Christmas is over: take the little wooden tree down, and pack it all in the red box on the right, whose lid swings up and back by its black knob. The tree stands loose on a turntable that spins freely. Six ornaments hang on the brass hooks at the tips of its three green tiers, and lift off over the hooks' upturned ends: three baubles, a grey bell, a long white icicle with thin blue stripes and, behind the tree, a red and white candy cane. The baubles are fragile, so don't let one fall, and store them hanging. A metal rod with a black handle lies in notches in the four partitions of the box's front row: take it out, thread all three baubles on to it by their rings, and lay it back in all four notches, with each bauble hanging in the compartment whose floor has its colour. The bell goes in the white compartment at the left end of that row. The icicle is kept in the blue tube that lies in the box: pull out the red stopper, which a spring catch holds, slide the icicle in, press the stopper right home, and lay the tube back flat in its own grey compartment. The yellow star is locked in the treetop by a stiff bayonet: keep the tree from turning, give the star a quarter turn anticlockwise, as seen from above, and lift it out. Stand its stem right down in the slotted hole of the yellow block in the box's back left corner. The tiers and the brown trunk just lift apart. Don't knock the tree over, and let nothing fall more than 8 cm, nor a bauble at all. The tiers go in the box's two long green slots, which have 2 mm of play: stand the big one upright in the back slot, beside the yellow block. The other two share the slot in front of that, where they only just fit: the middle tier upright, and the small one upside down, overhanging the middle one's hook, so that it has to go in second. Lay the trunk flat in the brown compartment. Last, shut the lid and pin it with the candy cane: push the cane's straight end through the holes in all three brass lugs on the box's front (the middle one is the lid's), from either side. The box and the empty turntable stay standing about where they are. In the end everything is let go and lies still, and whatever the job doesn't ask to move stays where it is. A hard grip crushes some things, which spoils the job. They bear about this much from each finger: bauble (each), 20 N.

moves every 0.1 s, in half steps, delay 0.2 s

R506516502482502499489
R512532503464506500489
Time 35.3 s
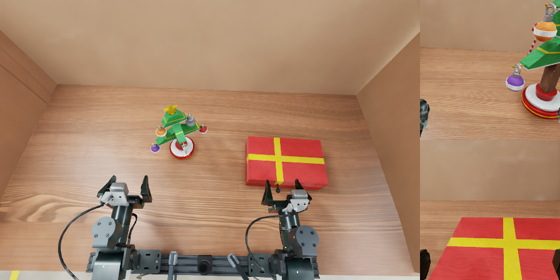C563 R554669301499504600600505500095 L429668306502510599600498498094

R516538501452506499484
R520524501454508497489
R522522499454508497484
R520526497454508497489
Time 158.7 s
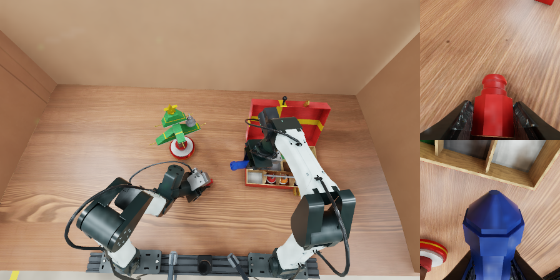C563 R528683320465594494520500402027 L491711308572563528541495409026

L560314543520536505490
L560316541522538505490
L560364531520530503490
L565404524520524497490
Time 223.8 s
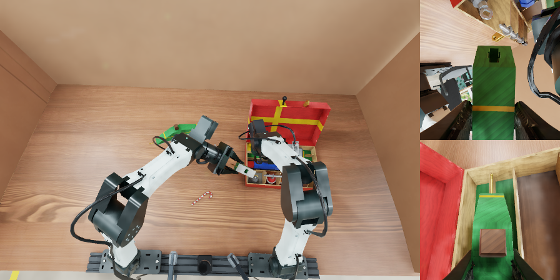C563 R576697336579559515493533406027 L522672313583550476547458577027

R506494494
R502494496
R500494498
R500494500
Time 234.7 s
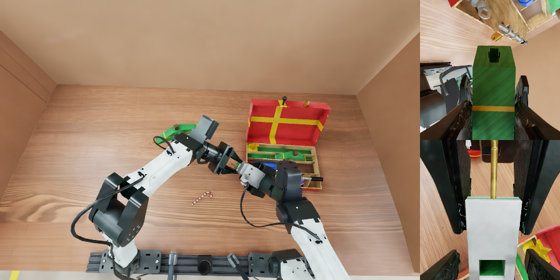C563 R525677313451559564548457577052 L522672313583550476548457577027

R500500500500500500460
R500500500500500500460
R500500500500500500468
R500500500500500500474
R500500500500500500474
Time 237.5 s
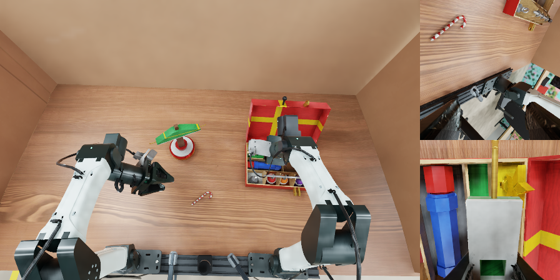C563 R551691337492593536511465593027 L462664297579561493560424522045

R510544491494496496490 L491508486
R508530492494496496490 L491508486
R508518496 L493506486
R508514498 L496502492
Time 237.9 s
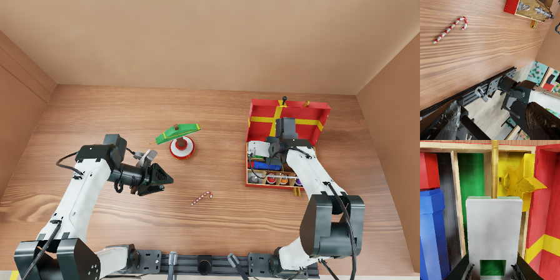C563 R552697338494593536510465593027 L462665296579561493561424520045

R506514496 L498500496
R506514496
R506512496
R504508498
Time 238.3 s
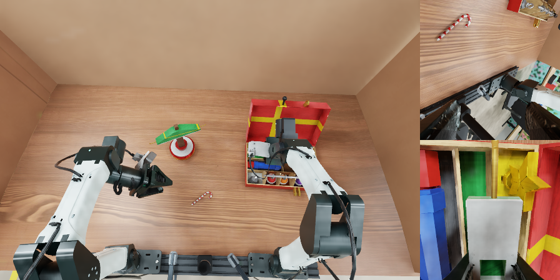C563 R553697338494593536509465593027 L461665295578562493562424520045

R502504500
hold
hold
hold
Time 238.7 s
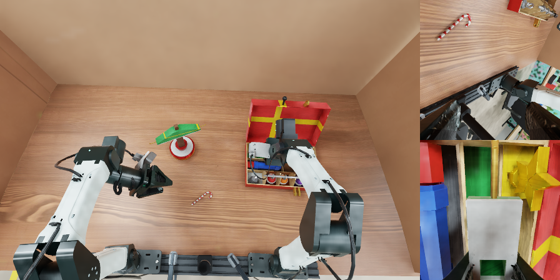C563 R553698338495594534508466594027 L461665295578562492562424520045

hold
R500502494496500502490
R499504486494500500490
R499506482492500500490
R497506480490500501490
R497506480492500500490
R497504482492500500490
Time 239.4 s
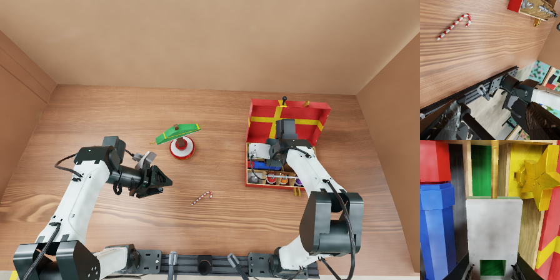C563 R553699336495595532508469595027 L461665295578562492562424520045

R502508492482500501490
R504512500474500499490
R504512500476500499490
R504516502476500499490
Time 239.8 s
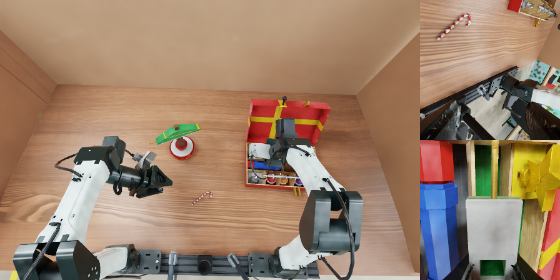C563 R553699336495596526508474596027 L461665295578562492562424520045

R502514502472500502490
R502512502476500501490
R502512504480500501490
R502508504480500501490
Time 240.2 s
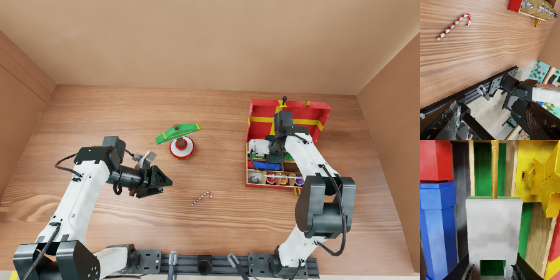C563 R554702337494599514508487599027 L461665295578562492562424520045

R500506504484500501490
R500506506488500501490
R500502506490500501490
R500498506492500500490
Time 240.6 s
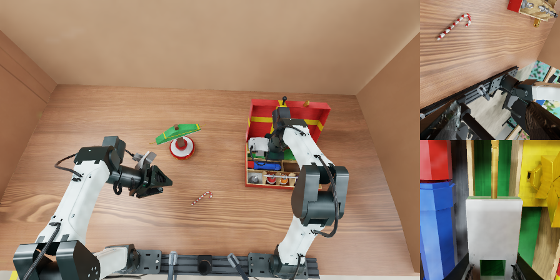C563 R554704338494600505508496600027 L461665295578562492562424520045

R500498506
R500498504
R500498504
R500498504
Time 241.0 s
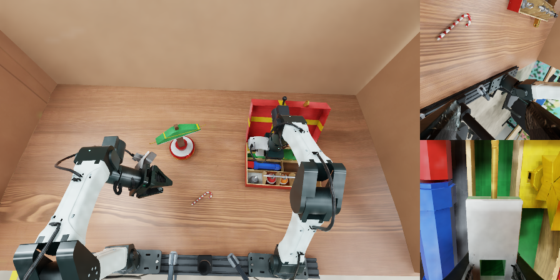C563 R554704338494600502508499600027 L461665295578562492562424520045

R500498504
R500498504
R500498504
R500498504
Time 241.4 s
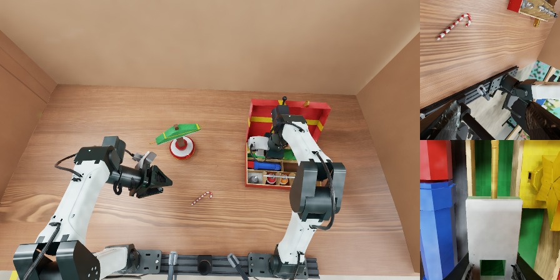C563 R554704338494600501508500600027 L461665295578562492562424520045

R500498504
hold
hold
hold
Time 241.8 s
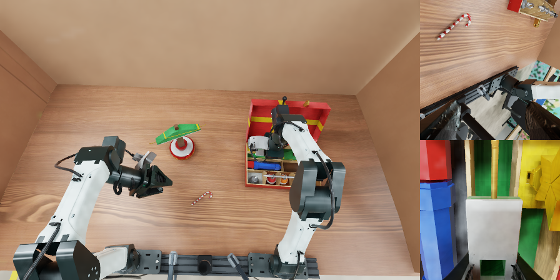C563 R554704338494600500508500600027 L461665295578562492562424520045

R500498500502500500514
R500498500502500500510
R500498498500500500508
hold
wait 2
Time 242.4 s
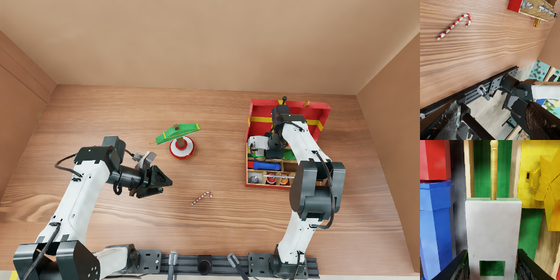C563 R554704338494600500508500600037 L461665295578562492562424520045

R498464498
R496432498
R466408508508510506500
R439400513517520511500
R394404512523534521500
R358406512528544531500
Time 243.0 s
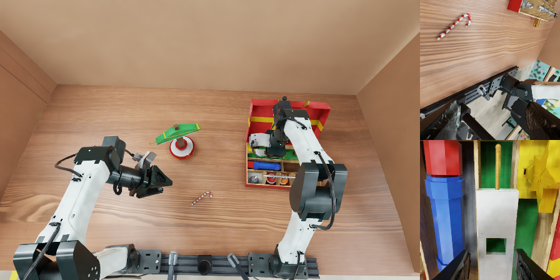C563 R553696338493600499511502599037 L461665295578562492562424520045

R340410507526552537500
R339424493518558541500
R343436487514560541500
R347438484512562541500
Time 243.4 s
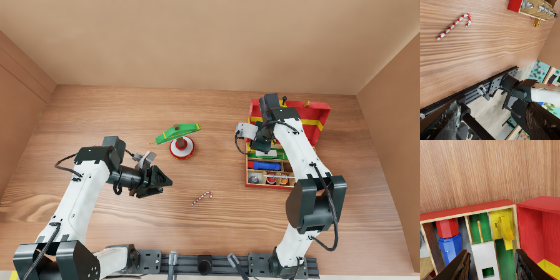C563 R531683342482596519530487594037 L461665295578562492562424520045

R351436484512562541500
R355434484512564541500
R361436484510564542500
R367436487510566540500
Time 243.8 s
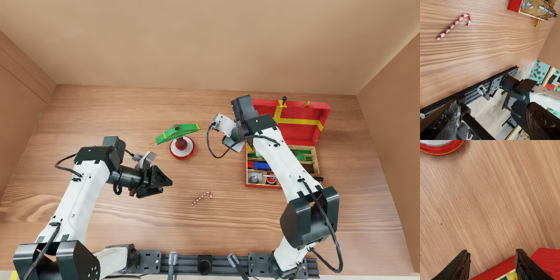C563 R505673344471588537556484581037 L461665295578562492562424520045

R373438489510566538504
R378432497514566537500
R392432508516562535500
R408450511514556529500
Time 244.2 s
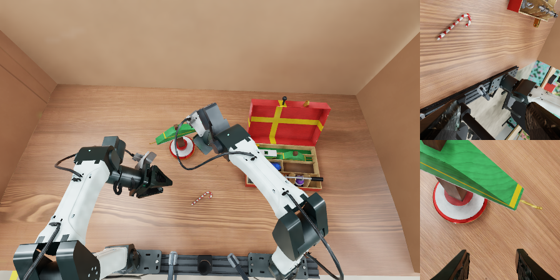C563 R482664342467579552577491563040 L461665295578562492562424520045

R435474512507546522500
R448480509507538518500
R468484508505528512500
R482486505504518508500
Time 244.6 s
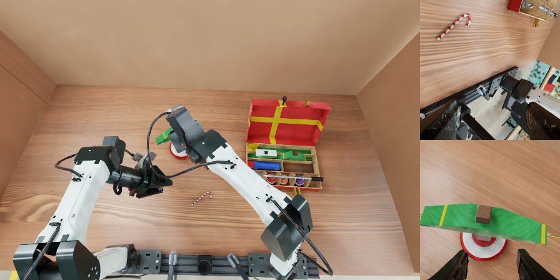C563 R469659343470572563589498545040 L461665295578562492562424520045

R490490503504512506500
R492494498502506504500
R490496497
R488496497
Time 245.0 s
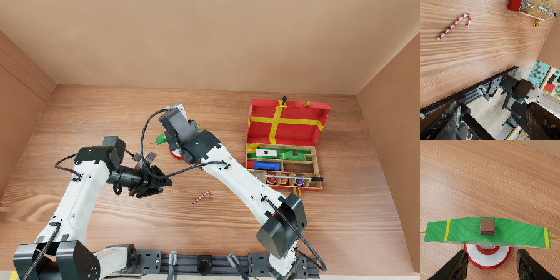C563 R468657344472570565592500539040 L461665295578562492562424520045

R488496497
R490496499
R494498500
hold
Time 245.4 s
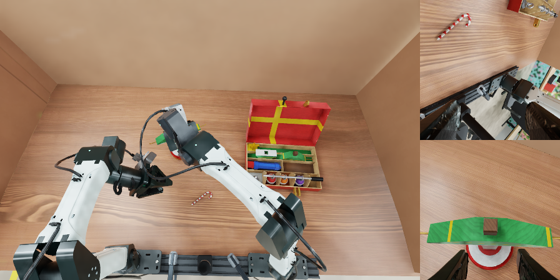C563 R467657343472570566592500538040 L461665295578562492562424520045

hold
hold
R493520524500502500500
R489540547500506500500
R491552549
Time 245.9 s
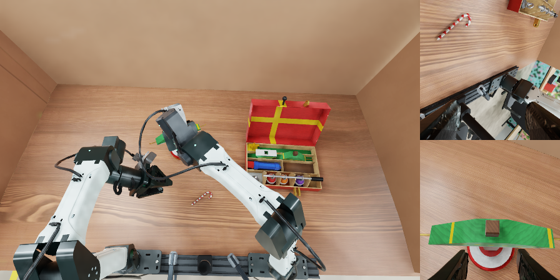C563 R466657344472569567592501538040 L461665295578562492562424520045

R498552542498504496500
R508524528
R513500521
R517492515
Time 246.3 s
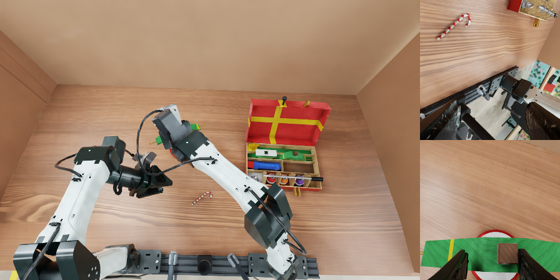C563 R461666349473570566593500538040 L461665295578562492562424520045

R517494513
R517496513
R517496513
R515496509
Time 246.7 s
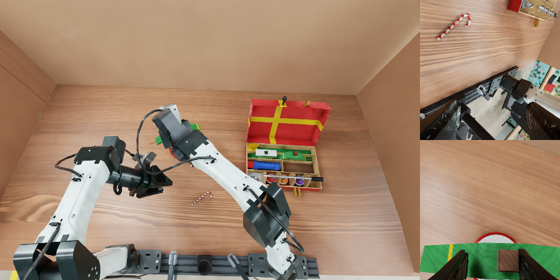C563 R462665350473569567593501537040 L461665295578562492562424520045

R508498504
hold
hold
hold
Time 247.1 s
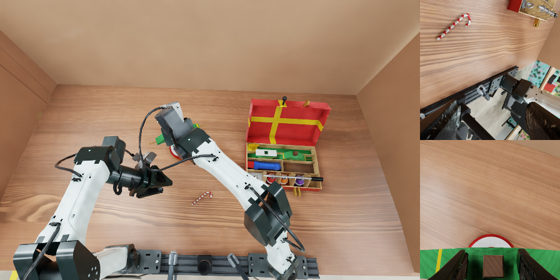C563 R463665351474569567593500536040 L461665295578562492562424520045

R500498498500500500460
R500500498500500500460
R500500498500500500484
R500500498498500500487
R500500498498500500487
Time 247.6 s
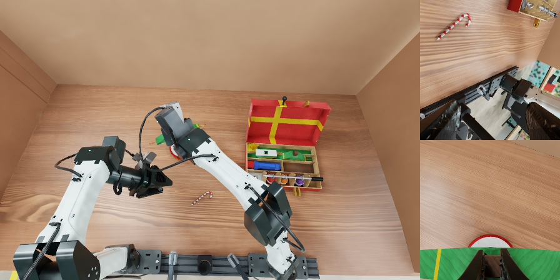C563 R463665351474569567593500536014 L461665295578562492562424520045

R500500498500500500487
R500492498
R500484498
R500476498
R498470500
R494472502
R494478504
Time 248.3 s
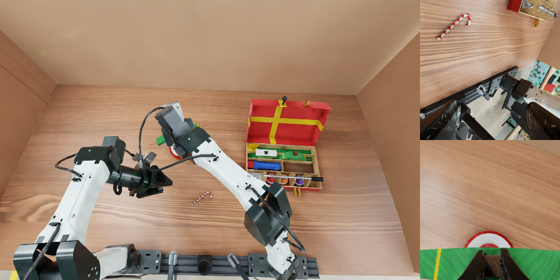C563 R464663350475571566593499536014 L461665295578562492562424520045

R494484504
R494484504
R494486504
R494486504
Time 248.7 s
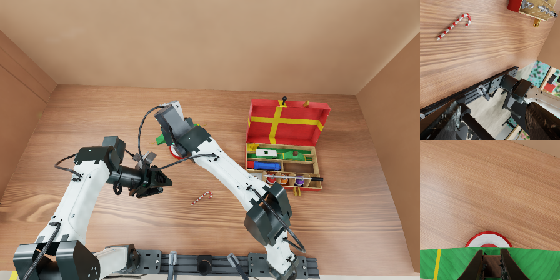C563 R464663350475571566593499536014 L461665295578562492562424520045

R494488504
R496494502
hold
hold
